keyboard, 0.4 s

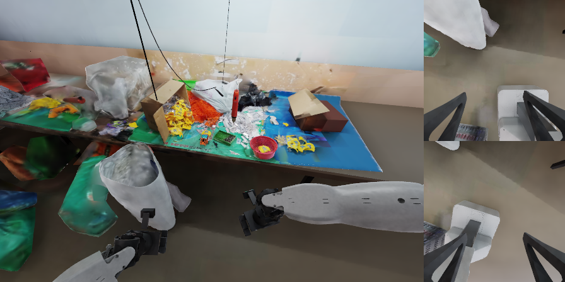R 164 696 246, -3 100 7, 95 1 30, 89. L -224 702 199, 1 92 40, 100 0 -2, 89. Base. Head 0 44. Camera 849, 0 70 72, 100 1 0

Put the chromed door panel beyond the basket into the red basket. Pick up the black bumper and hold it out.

R> f1 s1 x1 B 10 -2 0.0
